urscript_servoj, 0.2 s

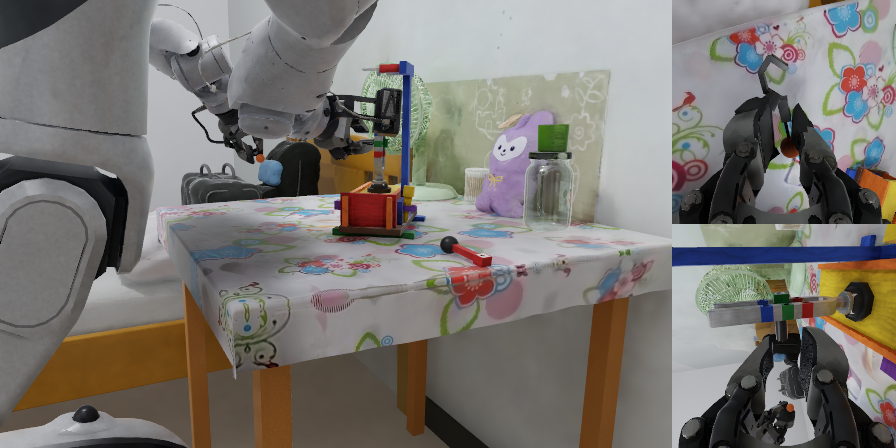R joints -35 -52 -11 -111 51 -6 -53, 407 11 166, 84 47 -26, -19 -20 -96, 21. L joints 68 -21 -30 -129 -85 30 78, 318 359 121, 53 40 -75, 85 -31 43, 9. Camera -22 -813 207, 41 89 -20, 91 -42 0
servoj([-0.6166, -0.9014, -0.1859, -1.9400, 0.8904, -0.0973, -0.9260]) # right
rq_move(210) # right
servoj([1.1951, -0.3636, -0.5226, -2.2544, -1.4840, 0.5291, 1.3687]) # left
rq_move(235) # left

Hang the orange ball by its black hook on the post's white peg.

servoj([-0.6136, -0.8988, -0.1850, -1.9395, 0.8906, -0.0981, -0.9267]) # right
rq_move(208) # right
servoj([1.2006, -0.3710, -0.4116, -2.2763, -1.0783, 0.5470, 1.3219]) # left
rq_move(255) # left
